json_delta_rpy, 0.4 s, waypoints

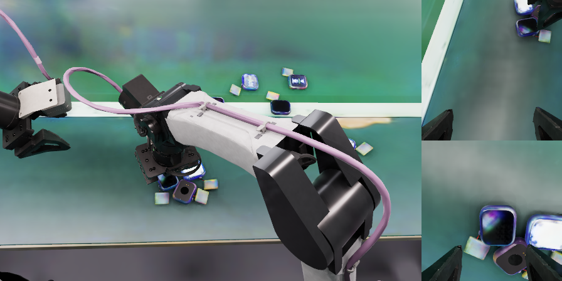R 300 42 62, 8 10 -99, 41 -91 -6, 52. L 342 231 150, 15 -59 -79, -97 -24 -1, 67. Camera -7 2 715, 50 -7 -86, -4 -100 6

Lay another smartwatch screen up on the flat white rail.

{"right": {"position": {"x": 6.3, "y": 2.2, "z": -37.6}, "rotation": {"roll": -1.9, "pitch": -1.7, "yaw": -0.2}}, "left": {"position": {"x": -0.2, "y": 0.5, "z": -0.7}, "grip": 0.76}}
